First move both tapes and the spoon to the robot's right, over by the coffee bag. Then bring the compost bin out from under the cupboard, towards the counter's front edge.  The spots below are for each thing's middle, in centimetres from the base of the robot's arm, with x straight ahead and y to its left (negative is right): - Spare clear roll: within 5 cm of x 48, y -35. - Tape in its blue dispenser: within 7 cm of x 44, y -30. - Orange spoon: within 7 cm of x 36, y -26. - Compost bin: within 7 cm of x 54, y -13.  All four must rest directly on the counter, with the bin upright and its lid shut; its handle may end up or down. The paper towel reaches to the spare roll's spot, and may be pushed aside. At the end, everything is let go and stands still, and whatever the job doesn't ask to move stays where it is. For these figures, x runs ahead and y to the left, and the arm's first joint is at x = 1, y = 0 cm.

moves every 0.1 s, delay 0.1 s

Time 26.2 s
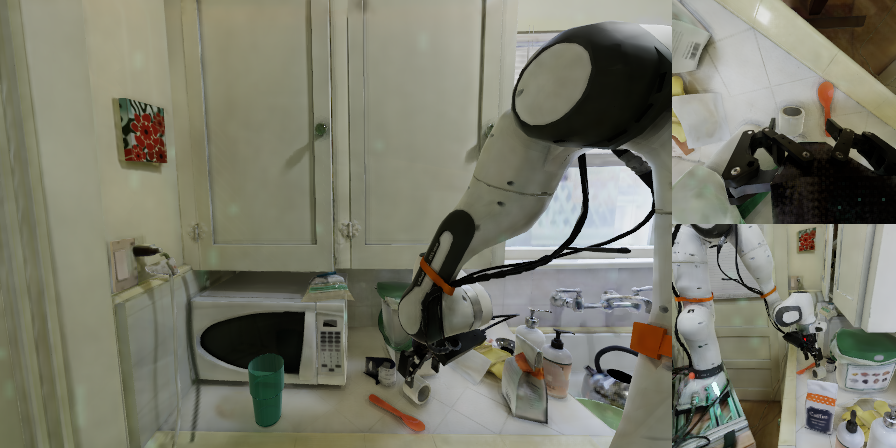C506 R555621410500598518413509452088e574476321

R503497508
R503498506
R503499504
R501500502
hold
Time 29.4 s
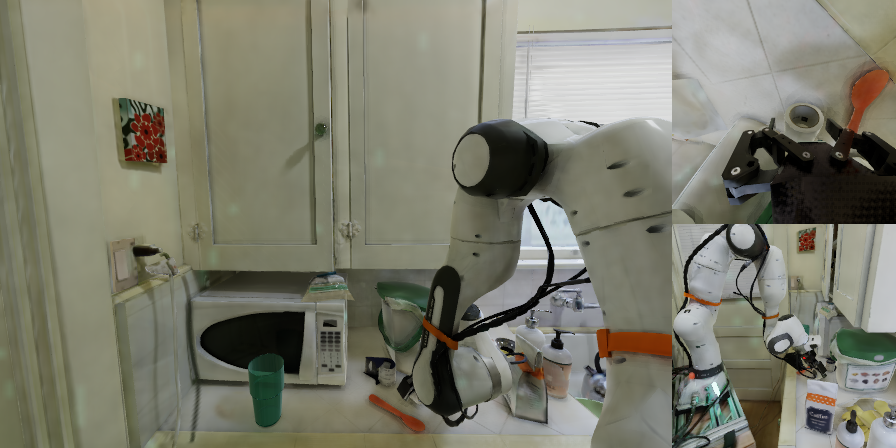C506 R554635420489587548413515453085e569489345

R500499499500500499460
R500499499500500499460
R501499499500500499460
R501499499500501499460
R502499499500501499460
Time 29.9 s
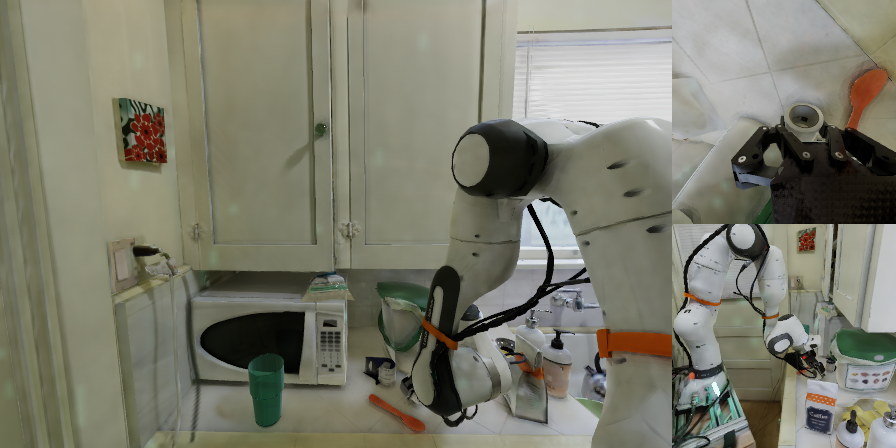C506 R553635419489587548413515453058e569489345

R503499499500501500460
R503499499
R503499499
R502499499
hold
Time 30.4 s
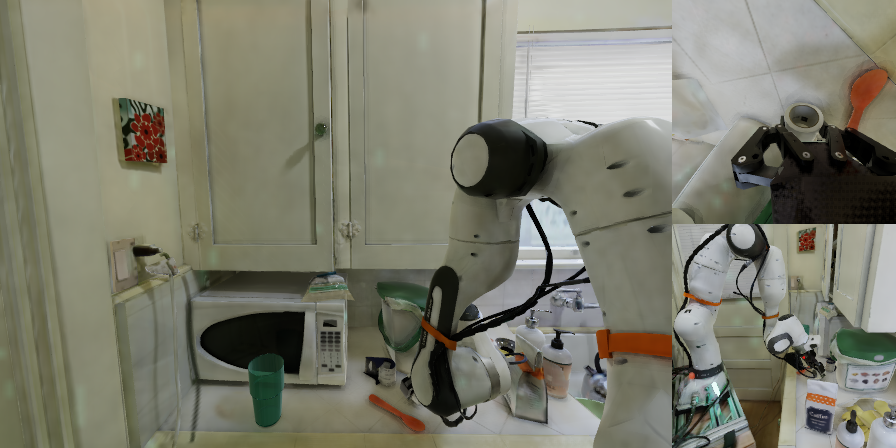C506 R554635419490587548413515453058e569488344

R513482499500502499490
R526464499501504499490
R549466507501512497490
R566475513501519495490
R577487519500522493490
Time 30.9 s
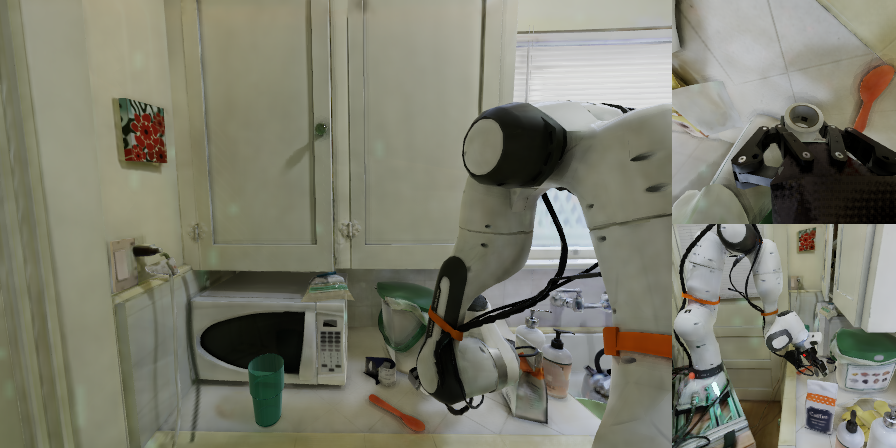C506 R566627422497586551408518464058e571485340

R578498522500523493490
R564509525500519494490
R552516529500515495490
R534525529499508496490
R521530528499503496490
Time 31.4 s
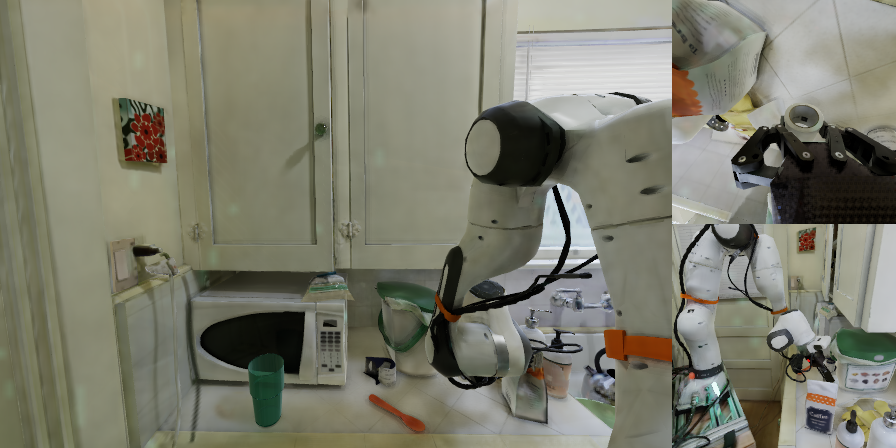C506 R591626428515585550404524488058e571485340

R511529524
R506527520
R503522518
R501519517
R499515515
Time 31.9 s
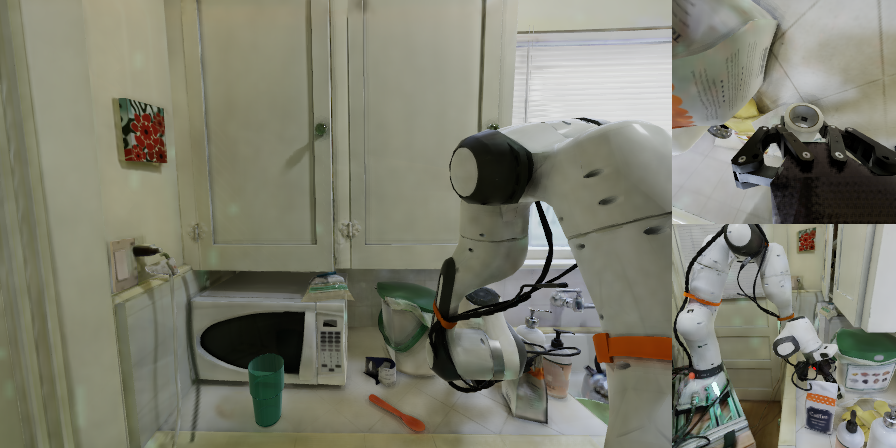C506 R595632431518586548404526489058e570490346

R498512513
R498510511
R497508510
R497508510
R498507508
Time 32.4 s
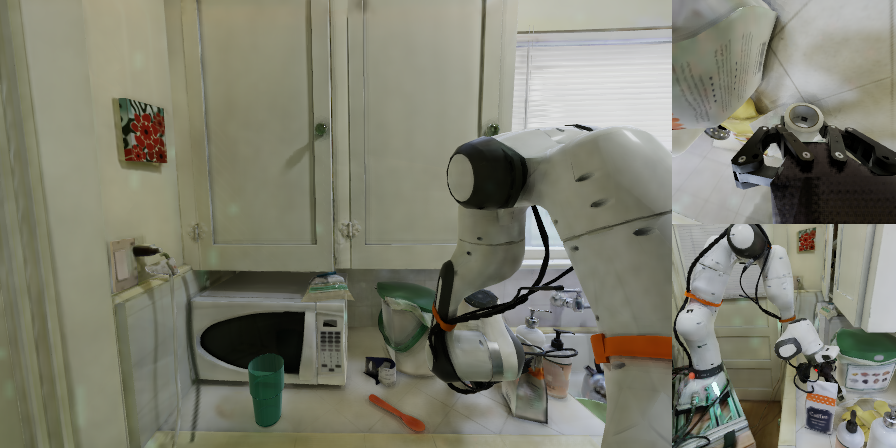C506 R594634433518585549404526489058e570492349

R500506506
R500504503
hold
hold
hold
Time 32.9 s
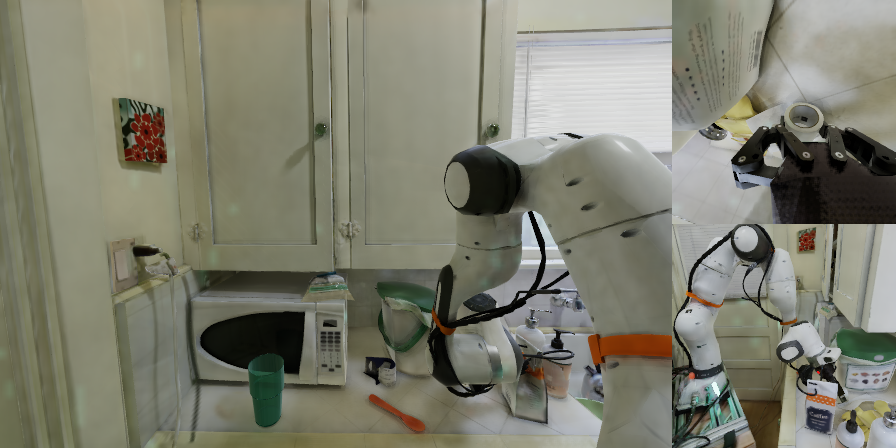C506 R594635435518585550404526489058e570494351

hold
hold
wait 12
R499499498499500501523
R499498498499500501523
R499498498499500501523
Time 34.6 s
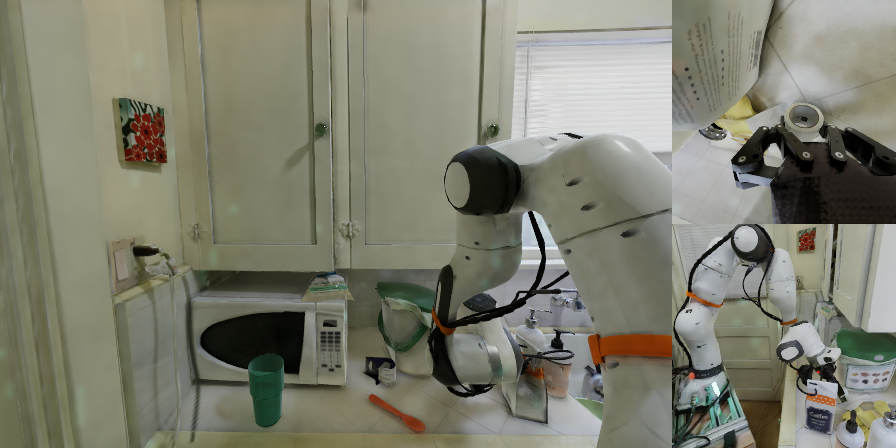C506 R594635435517585549404526488065e570494350

R500497499500501500516
R495475488500501500507
R488455477
R466451474501501505500
R444456475501501511500
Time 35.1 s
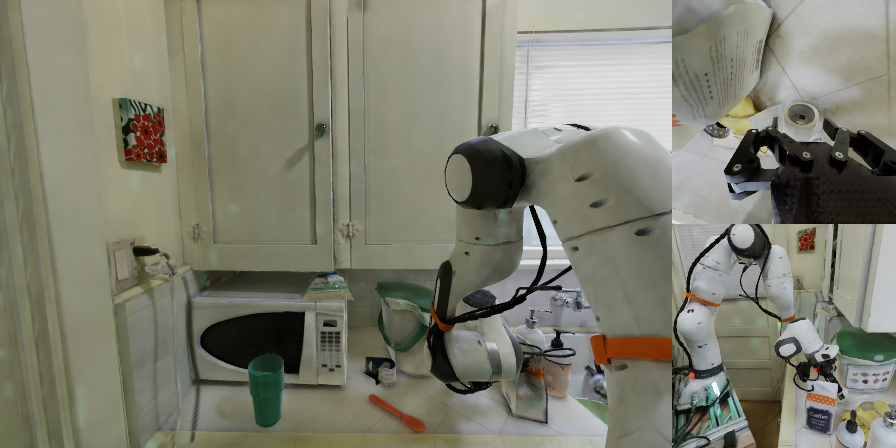C506 R591629431518585550404526490080e568490345

R427469479502502516500
R423479483502504518500
R421486487502505518500
R420490491502505518500
R426492494502505517500
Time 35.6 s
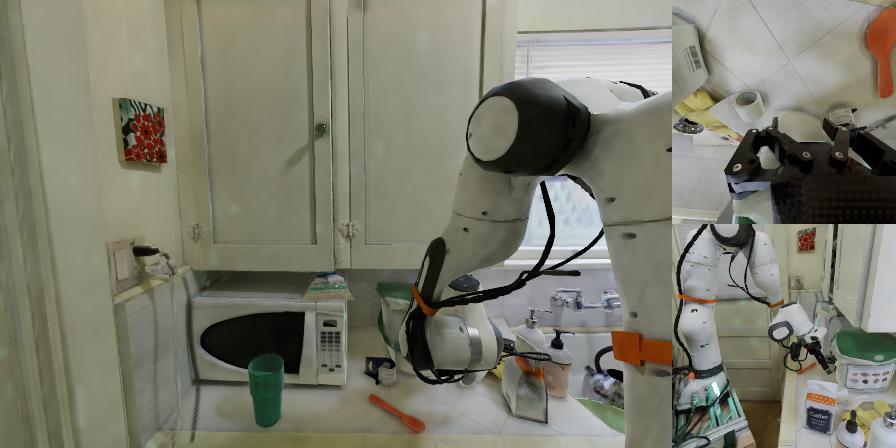C506 R559620425499586551400504492080e567482332

R432492497503505516500
R448492500503505513500
R460493503503504511500
R478495506503503507500
R491496509503502504500
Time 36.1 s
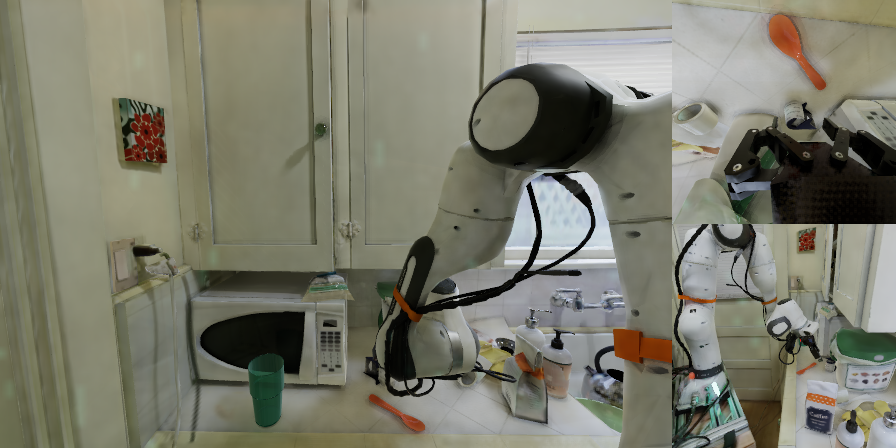C506 R538619421487585552401487496080e566481330

R499497510503502502500
R501498510502501501500
R500498510
R499498509
R499499508
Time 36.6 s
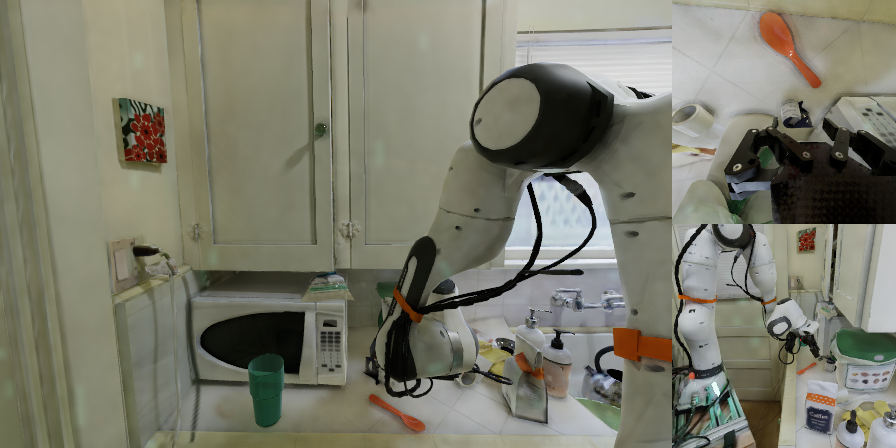C506 R538618422487584553401486497080e566481331

R499501506
R499502504
R500503502
R500503501
R500503500
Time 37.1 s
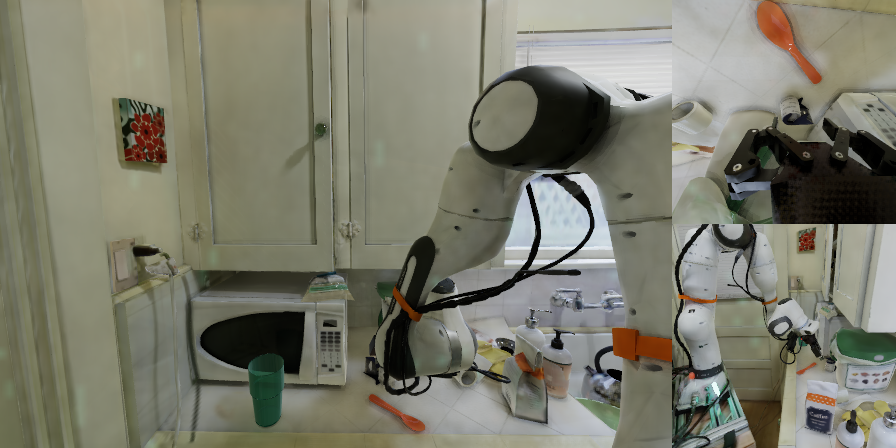C506 R537618424486583554401486497080e566481331

hold
hold
hold
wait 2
R498515513500502500500
R497532525500503500500
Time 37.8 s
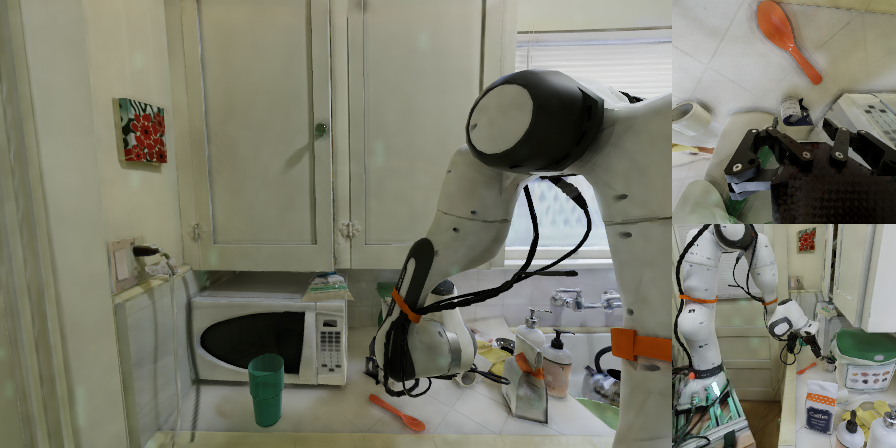C506 R537618424486583554401486497080e565483334

R496539529
R497541529
R497534523
R497525518
R497514512
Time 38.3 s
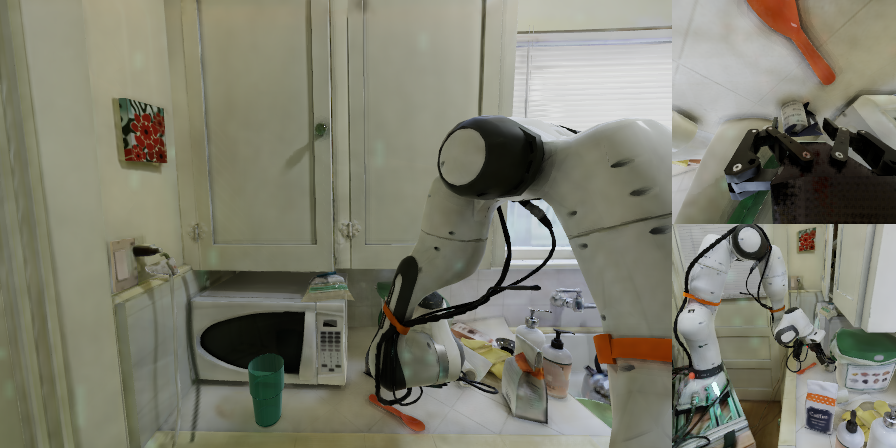C506 R536630432488584554401486500080e562490344

R498506508
R499501505
R500499502
hold
hold
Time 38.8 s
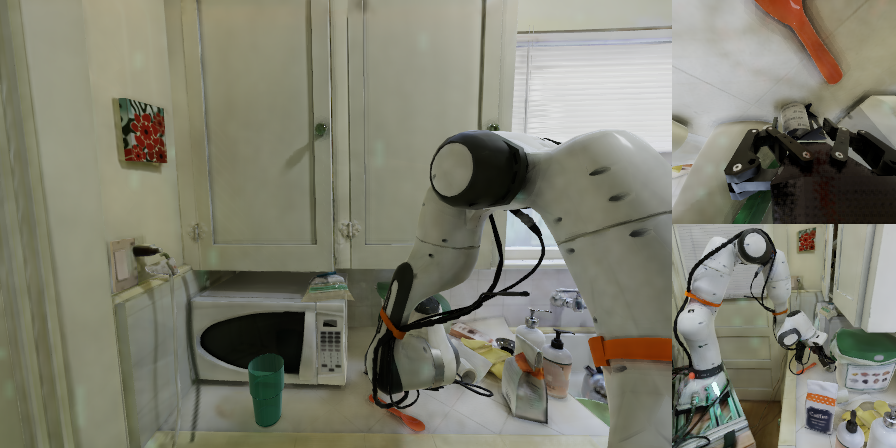C506 R536632434488583554401486500080e561493347

hold
R500500500501500500460
R500500500501500500460
R500500500500500500460
R500501499500500499460
R500501499500500499460
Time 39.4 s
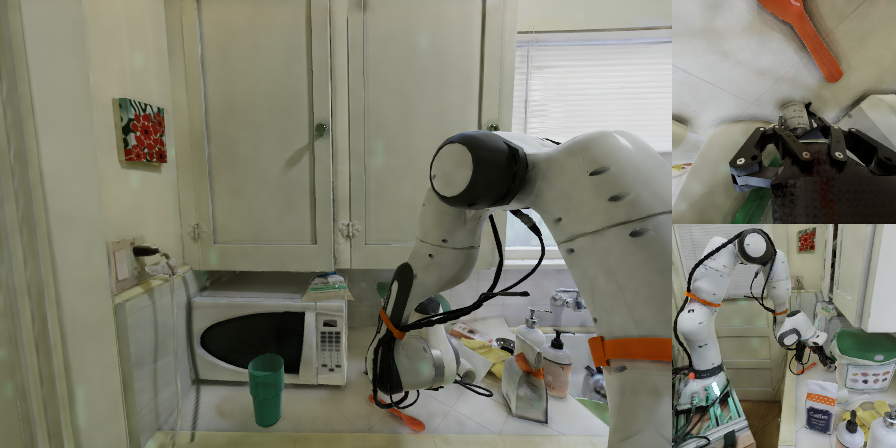C506 R536632434488583555401486499064e561493347

R500501499500500499460
R500501499500500499460
hold
hold
hold
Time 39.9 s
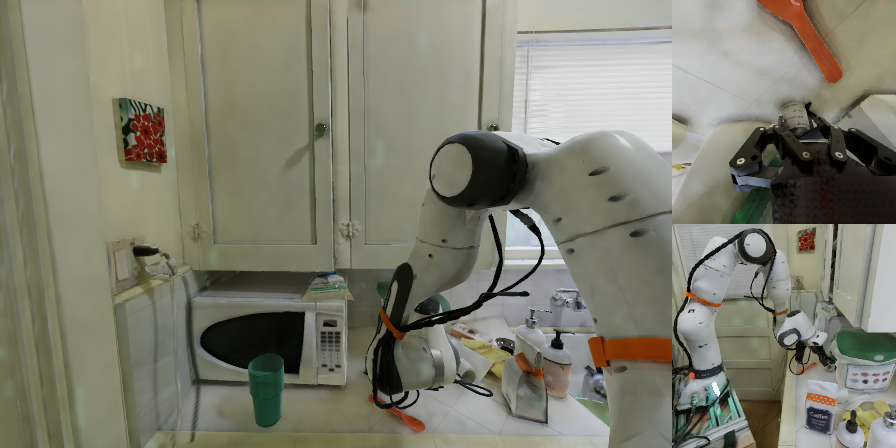C506 R535632434488583555401486499064e560493347

hold
hold
hold
hold
hold
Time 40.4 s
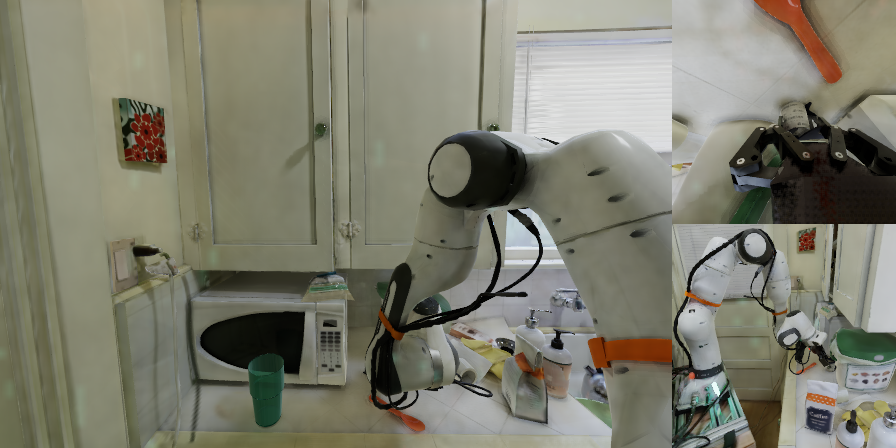C506 R535632434488583555401486500064e560493347

hold
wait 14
R513492478499502500490
R525483456498504500490
R545477441497507500490
R559471434496508500490
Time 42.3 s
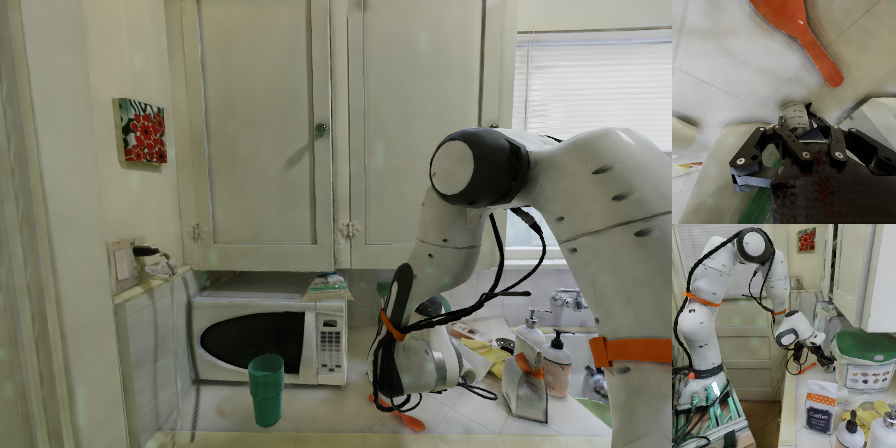C506 R540632427491584554401487503064e562491344

R573470445497514501490
R580468460499519502490
R582470473500522502490
R581474480501522503490
R567483487501518503490
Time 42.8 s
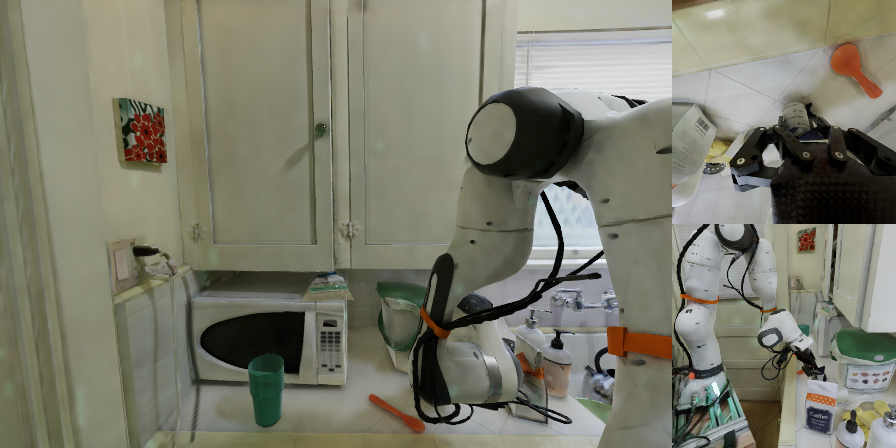C506 R572627412504587550403491524064e571483336

R554492493501514503490
R532500500501508504490
R517505506502505504490
R505507508502502503490
R500506511503501503490
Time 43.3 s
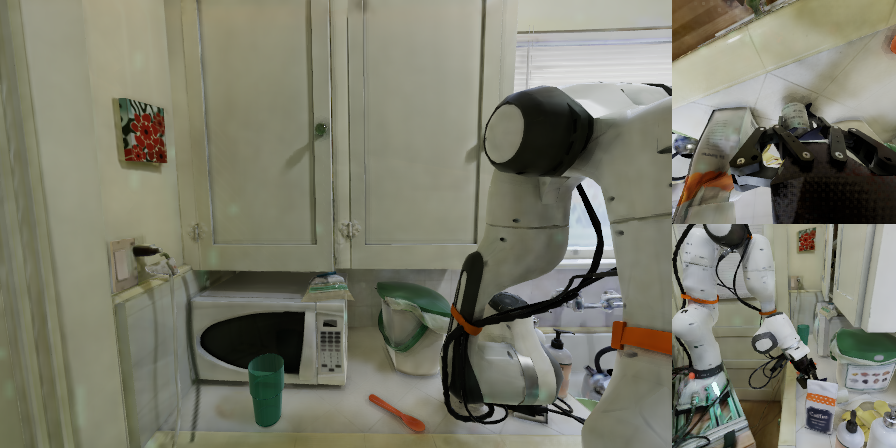C506 R588630409510588547407491536064e577482336

R497504514503501503490
R497502515504501503490
R497500513504501503490
R497498511503500502490
R496497509503500502490
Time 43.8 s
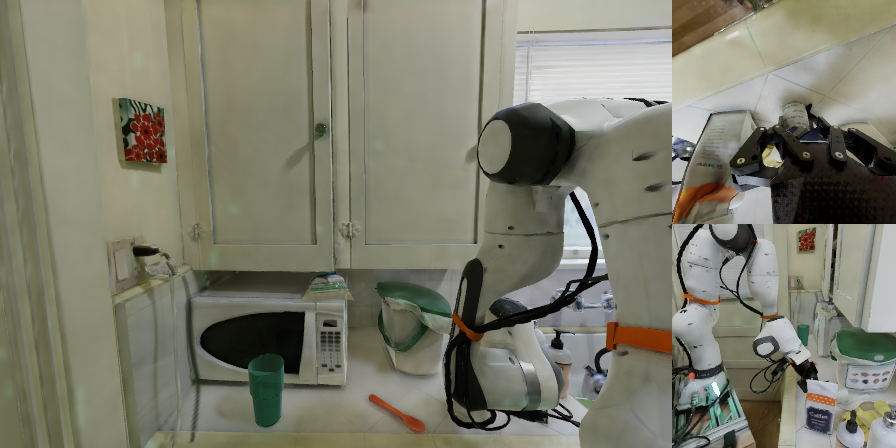C506 R589632411510587548407491536064e577485340

R495497508502500503490
R495497508502500503490
R495497508502500503490
R496497506
R497498504
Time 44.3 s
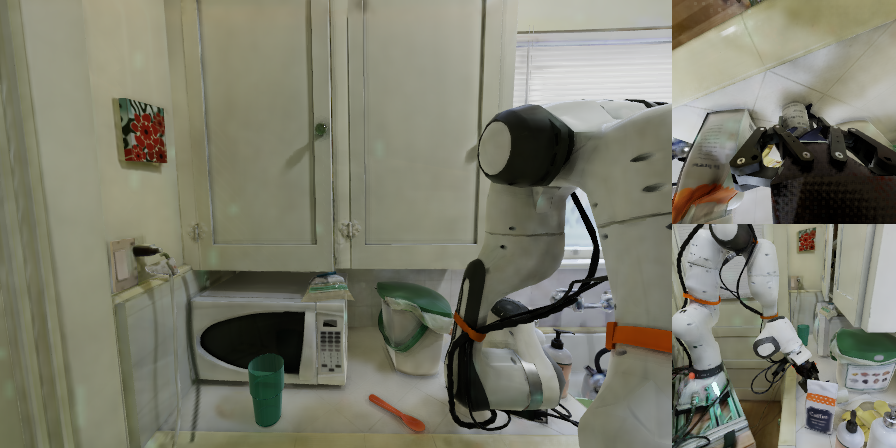C506 R588632412508587549407489536063e578485341

R497498503
R498498501
R498498501
R499498500
hold
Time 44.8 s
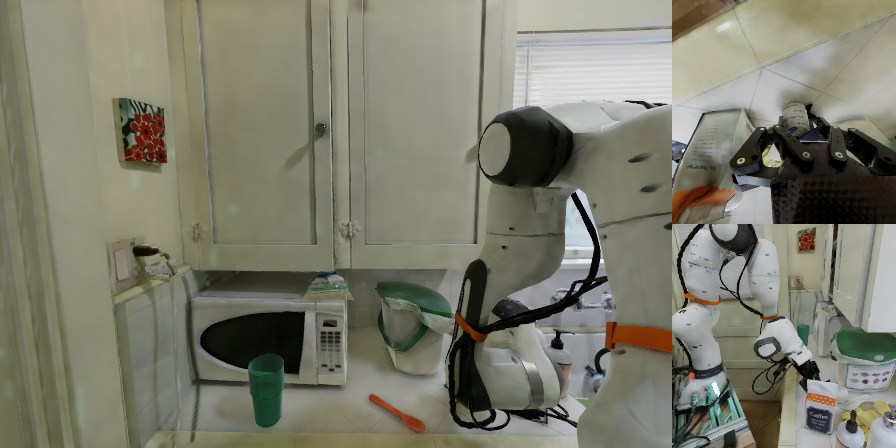C506 R588632413508587549408488536063e578485341

hold
hold
R500498499500500499519
R500499499500500499519
R500498499500500499519
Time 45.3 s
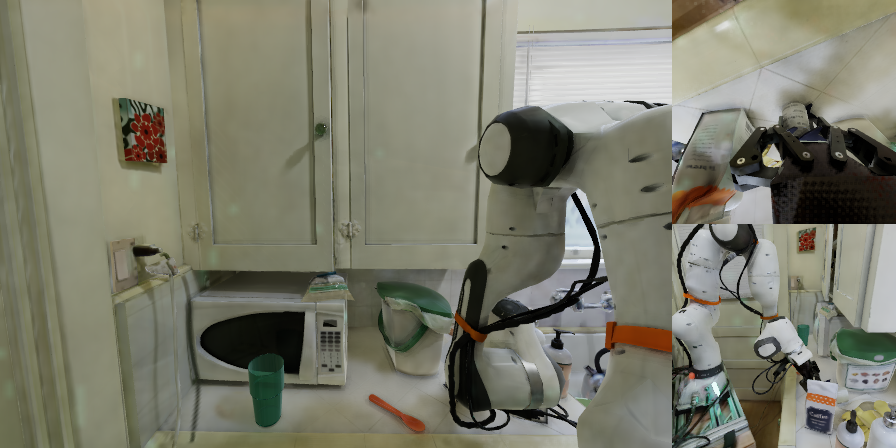C506 R588631413508587549408487536070e578485340

R500498499499500500512
R500491495489499501500
R500484492479499503500
R498466489472497504500
R499447488470495504500
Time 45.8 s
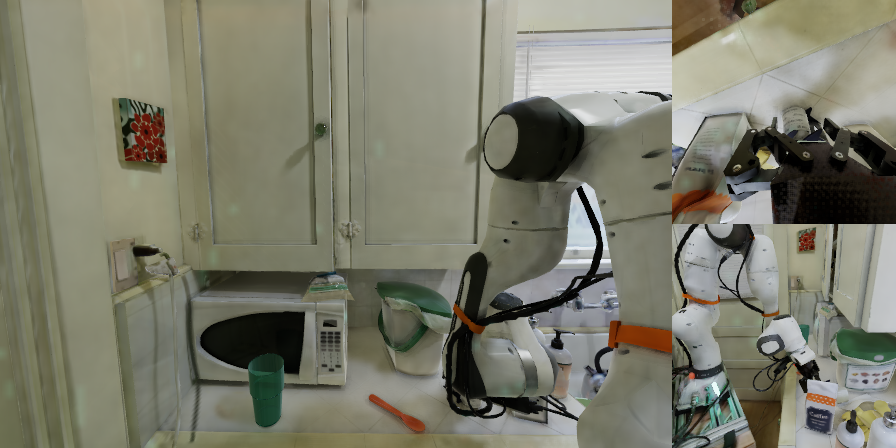C506 R587632412505594535408491538082e579482334

R489448487476488502500
R480459487483481500500
R466479486489474498500
R456495487491468497500
R448503489492465497500
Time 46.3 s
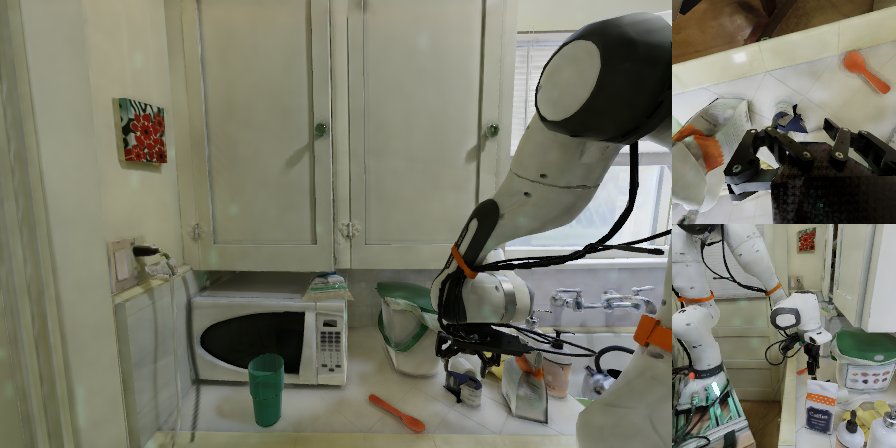C506 R578618409500599515402497517082e580474317

R446504492492464497500
R447504495493464497500
R447505497493464497500
R448506498493464497500
R447506498493463496500
